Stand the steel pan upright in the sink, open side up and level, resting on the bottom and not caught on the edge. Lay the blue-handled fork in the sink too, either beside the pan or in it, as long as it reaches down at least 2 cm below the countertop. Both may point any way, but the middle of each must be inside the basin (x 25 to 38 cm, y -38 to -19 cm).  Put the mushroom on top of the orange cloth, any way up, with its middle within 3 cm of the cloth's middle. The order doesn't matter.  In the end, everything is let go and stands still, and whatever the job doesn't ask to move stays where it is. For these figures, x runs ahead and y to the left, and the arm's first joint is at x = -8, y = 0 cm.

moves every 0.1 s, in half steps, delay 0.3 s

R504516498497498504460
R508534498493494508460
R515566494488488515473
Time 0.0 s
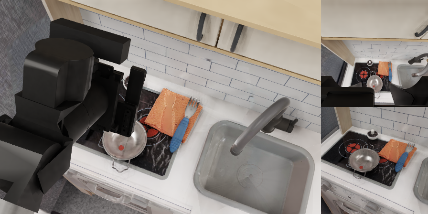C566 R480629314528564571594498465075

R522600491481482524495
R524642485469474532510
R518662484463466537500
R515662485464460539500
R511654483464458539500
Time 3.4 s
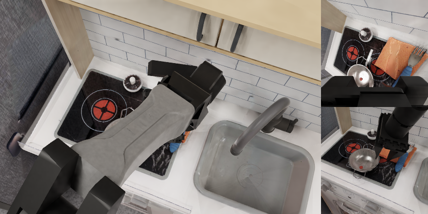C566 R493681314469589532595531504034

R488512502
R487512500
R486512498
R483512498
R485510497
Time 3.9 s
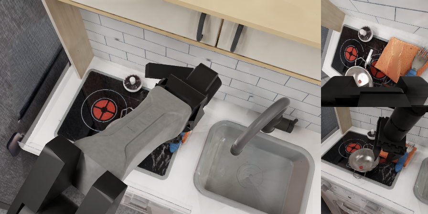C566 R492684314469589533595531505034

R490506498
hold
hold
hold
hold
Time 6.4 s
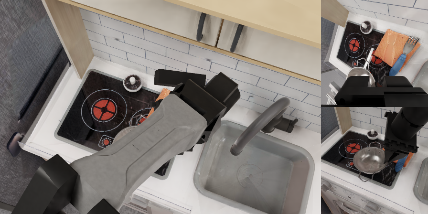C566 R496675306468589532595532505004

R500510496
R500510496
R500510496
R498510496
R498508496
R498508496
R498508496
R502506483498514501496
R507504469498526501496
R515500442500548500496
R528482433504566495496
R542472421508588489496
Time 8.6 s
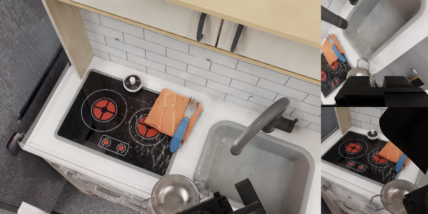C566 R513681272514591539539531413004

R635506599507524487496
R621514584506494490496
R603518568505468493496
R573522541504438495496
R544526520503416501496
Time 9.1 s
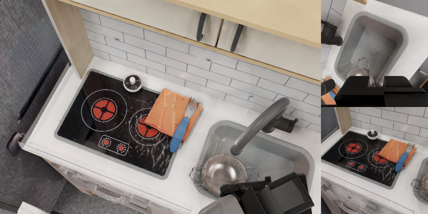C566 R537687285526591533514530406004

R517530502502412504496
R501536493502414504496
R482542500503434505496
R474544511505452504496
R478534518505472502496
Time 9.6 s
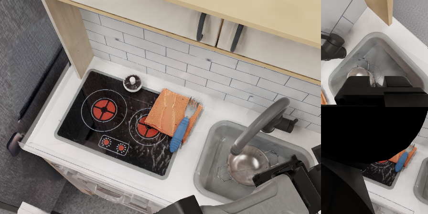C566 R553694291515590540546529416004

R487524523506482499496
R493512522508488498496
R492510520506492499496
R491510518504494500496
R491508518504494500496
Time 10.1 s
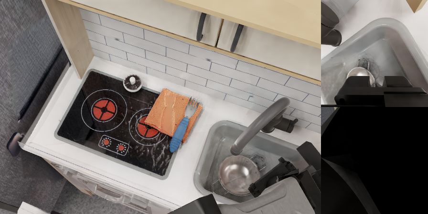C566 R551701289504591542562530428004

R491508518504494500496
R491508518504494500496
R492508515503494501496
R494506510
R496506505
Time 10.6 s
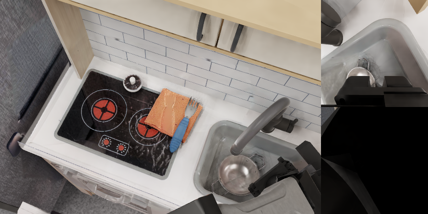C566 R551702290504590543563531429004

R500506500
R501504497
R501504497
R502504495
R502504495
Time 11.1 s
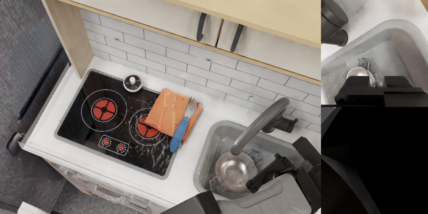C566 R550702292503589545565532431004

R502504495
R503504496
R503504496
R502504495
R500502496
R500502496
R501502497500502500522
R501502497500502500522
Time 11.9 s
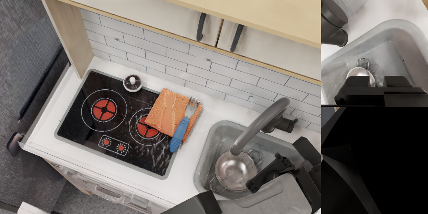C566 R550702292502589545565533431004

R503486494500500500520
R509458495
R512438489
R516420487502502499500
R506400481494514492500
R493386479485524488500
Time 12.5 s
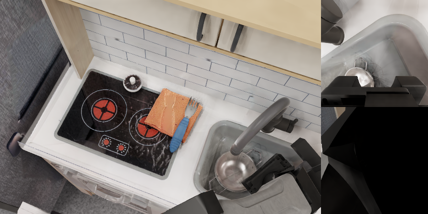C566 R550703291501590543565532431027

R464368474475538482500
R448350473471550475500
R434356478480550470500
R434372478490548467500
R442402476505538466506
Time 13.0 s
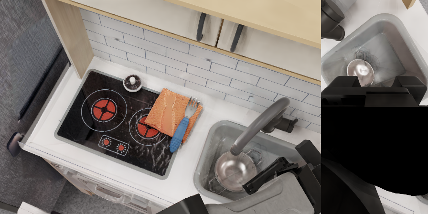C566 R546693285506595531558522422027

R451422476515530463506
R452436491527514461500
R451440510534502457500
R451448553533480460500
R451454591530462462500
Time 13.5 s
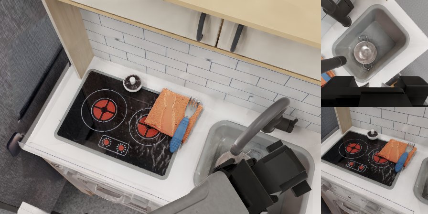C566 R528678278524595519543507410033

R462468630519444472500
R463480646509436479500
R476488639502438486500
R485492632499442489500
R496486613497450490500
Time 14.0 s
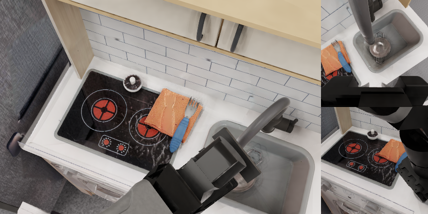C566 R514677287533589532561506421033

R498482596498456492500
R496480574498466496500
R491482557497470499500
R491480534500480500500
R493478517503488501500
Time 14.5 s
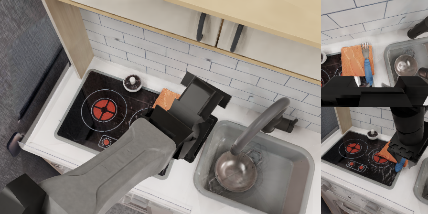C566 R511681310524590537585499447033

R493474508504494500500
R496472509507496501500
R497472511507498501500
R498472513507498501500
R498472513509498500500
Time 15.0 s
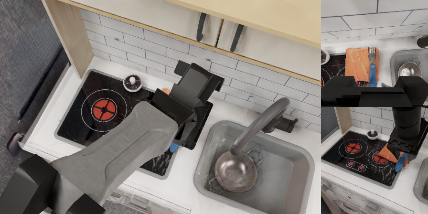C566 R510682314521591535589497455033

R500474513509498500500
R498478510506498499500
R499480507506500499500
R501482506
R502488504
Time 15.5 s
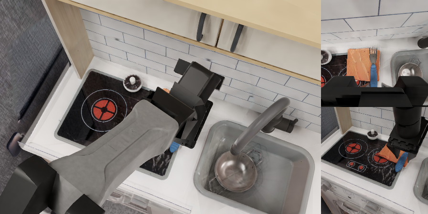C566 R510681315520591536590498456033

R501496502
hold
hold
hold
R499504498
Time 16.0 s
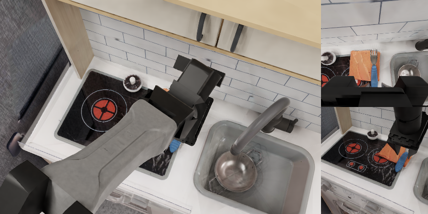C566 R510678316520590538590499456033

R499504498
R500504500
hold
R499504498
hold
R500518500497500499500
R498530501496498497500
R498540501
R497552499
R497554495494498501500
R499552494492500502500
R501542493494500501500
R501534493
R500530491
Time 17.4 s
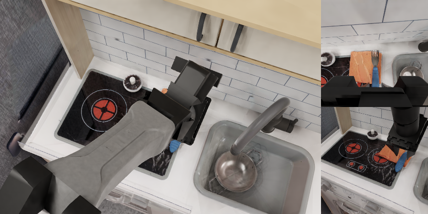C566 R510681317521589540590499457033

R497528490494500501500
R497528490494500501500
R496526488494500501500
R498518492
R501506497
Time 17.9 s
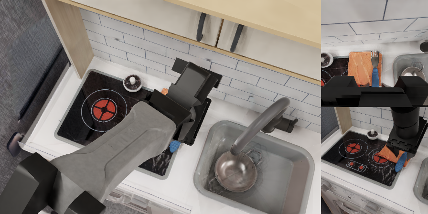C566 R510683317521590540590498457033

R504498503
R502496504
R502496504
R501498502
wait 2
R503498501500498500467
R503500501500498500467
R503482501502498499480
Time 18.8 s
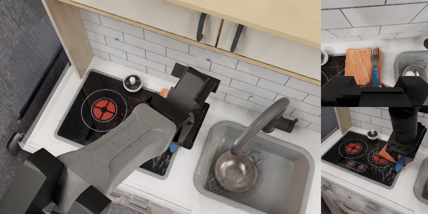C566 R510686316520591537590498456033

R503466501504500498482
R501448502508500498482
R501428502512500496482
R503430501512500496490
R503438505512500496490
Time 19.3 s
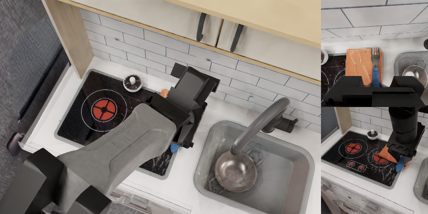C566 R510686316520591537590497457019

R501456506508500498490
R499470503
R498474501
R499472503
R499472503
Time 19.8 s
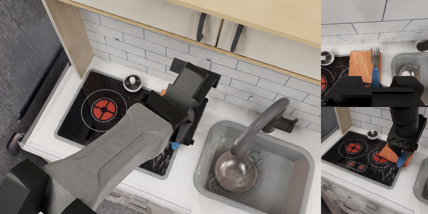C566 R510681316522589540590497457019

R502476504506500499490
R502484504
hold
R501506497
R500508496
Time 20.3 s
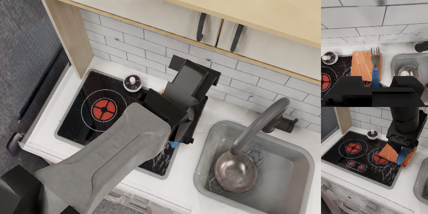C566 R509677317522588541591497458019

R503508496
R501508497
R501508497
R499506498
R499506498
R499506498
R499506498
R495504482496510502490
R491502466496522505490
R485502433493542508490
R482498406492560511490
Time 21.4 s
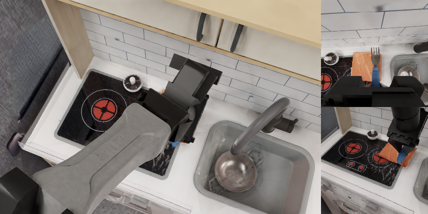C566 R510676317522588542590498457019

R485496381492578515490
R491498371493590517490
R505508376498592522490
R512518385501590524490
R540516416509578522490
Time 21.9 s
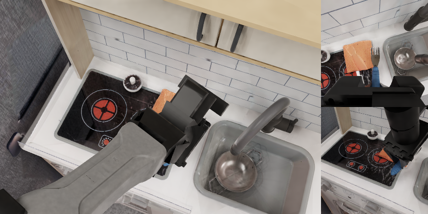C566 R507678303525591532575503434019

R561512443516566517490
R597502487523546509490
R625498523526530502490
R641496550523508497490
R641496557519492492490
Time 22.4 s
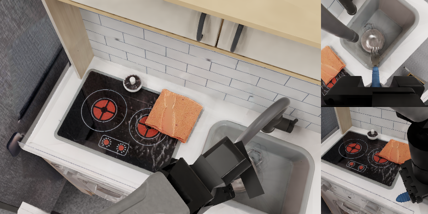C566 R515680282527594520530512405019

R622510547503474494490
R599526529490460498490
R568548505472446503490
R547564487463440506490
R525574474458442506490
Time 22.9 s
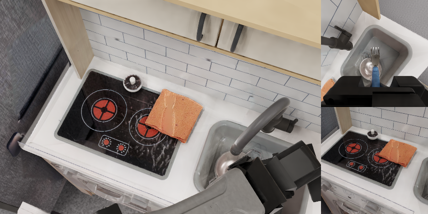C566 R543680289530591528526520406019

R513576468457446504490
R503572471465460502490
R501566479475470500490
R501554488484482499490
R501544497490488498490
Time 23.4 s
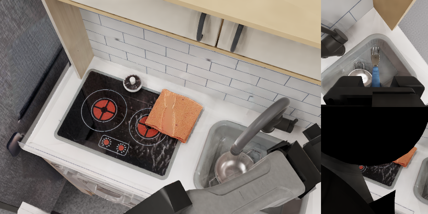C566 R554691289522596520554505416019

R501534502494492497490
R500528504494494497490
R497522504495494498490
R496520502495496498490
R495522503496496500490
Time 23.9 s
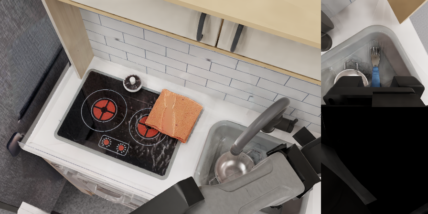C566 R554698286520597516561500420019

R495522503496496500490
R495520503496496500490
R494516501
R496508500
hold
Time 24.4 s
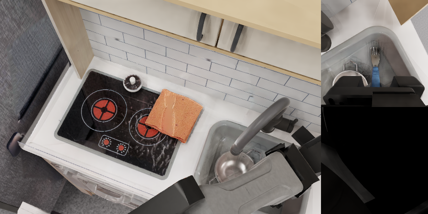C566 R555699287521597515561499421019

R504496498
R504496498
R502496499
hold
hold
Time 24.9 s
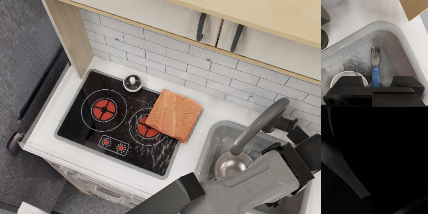C566 R554701287520597514563498422019

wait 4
R500496500500500500514
R500498500500500500510
R500480500500500500510
R500462500
R498442501502500499500
R501422502505502497500
R496408500517504489500
R488400499526506482500
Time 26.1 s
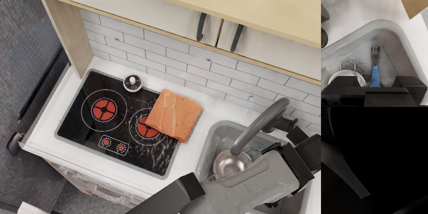C566 R553701287519597513563498422027

R480402497537510476500
R483414498544514472500
R488426502549516468500
R487430509552518466500
R482426518556516464500
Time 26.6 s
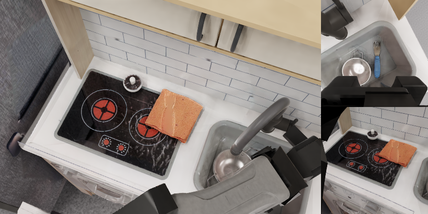C566 R547689284524595520561501421027

R480420526558516460500
R468420542558514460500
R452422555558510460500
R428436583550500467500
R407446612542490473500
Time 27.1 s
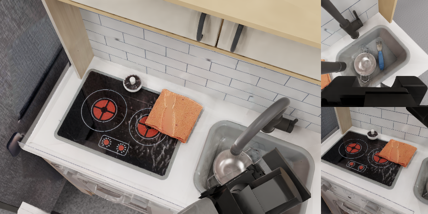C566 R536681282541582540554513417027

R399458634531482477500
R401468633520482483500
R407476628510484484500
R410482622503488485500
R413488618500490487538
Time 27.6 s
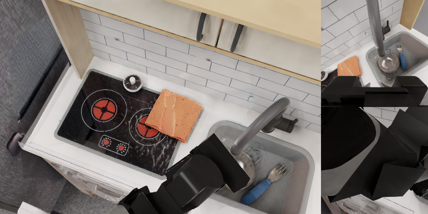C566 R515675298547565560563522426027

R420494619494490488538
R434490611494492488525
R441488603494494489500
R450494581494496492500
R456502566490498494500
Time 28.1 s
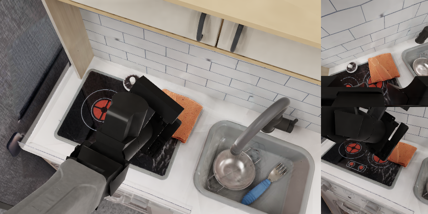C566 R492675323540562567578515439065

R466506547488500495500
R472506537489500497500
R487504518493502499500
R497504506496504500500
R503504501496504500500
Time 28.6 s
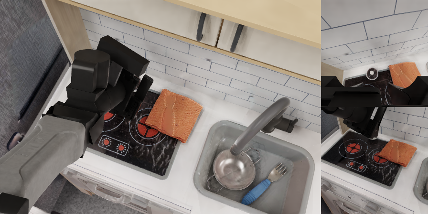C566 R481674340538562568583509445066

R503504501
R503502501
hold
hold
hold
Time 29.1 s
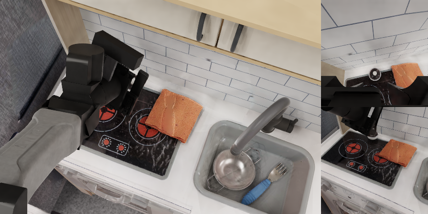C566 R479675342539563567584507445066

hold
hold
hold
hold
hold
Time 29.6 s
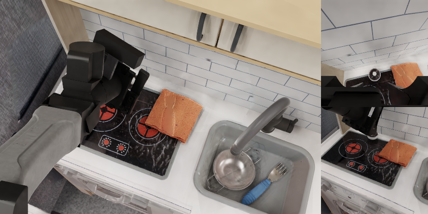C566 R480675342539564566583506444066

hold
R505512513
R509526522
R515540533500500500500
R518542538
R516532539
R519518540508500498500
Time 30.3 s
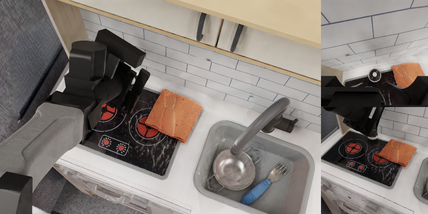C566 R480678343539565565583506444066

R519506533511500499500
R520500530511500499500
R516496521508500498500
R511492517506498499500
R508492511506498499500
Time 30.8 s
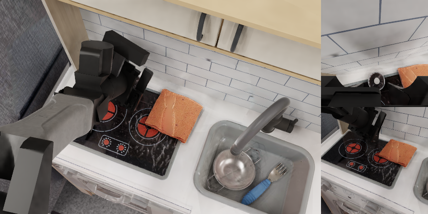C566 R481686348539567563583505444066

R507492510506498499500
R508494507
R507494505
R505496504
R504498503
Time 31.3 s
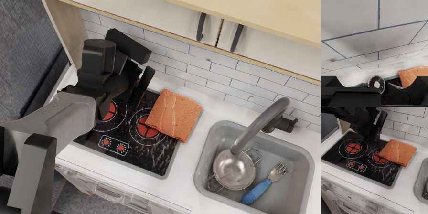C566 R482686350540566564582505444066

hold
hold
R498504496
R499504494
R499504494
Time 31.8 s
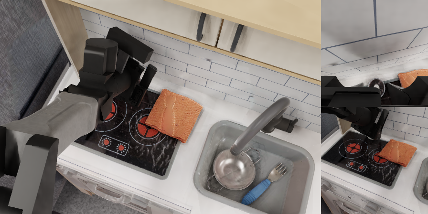C566 R483685351539564566583507444066

R500504496
R500504496
R500504496
R500504496
R500502496
hold
R502500499500500500460
R504500498500500500460
R503488496500500500460
